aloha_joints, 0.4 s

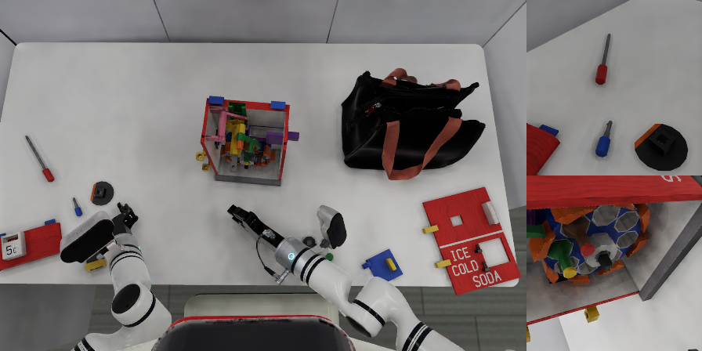R joints -4 113 -148 -79 17 -3 93, 274 45 56, 55 70 -45, -38 -27 -88, 24. L joints 14 -116 140 97 -140 73 86, 279 316 33, 55 44 -70, 62 -78 0, 40. Camera 147 -11 866, 25 0 -97, -1 -100 0
[0.238, -2.033, 2.447, 1.691, -2.436, 1.277, 1.493, 0.66, -0.076, 1.973, -2.589, -1.375, 0.289, -0.061, 1.624, 0.39]

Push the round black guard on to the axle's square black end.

[0.150, -1.996, 2.343, 1.658, -2.543, 1.237, 1.539, 0.68, -0.076, 1.973, -2.589, -1.375, 0.289, -0.061, 1.624, 0.40]
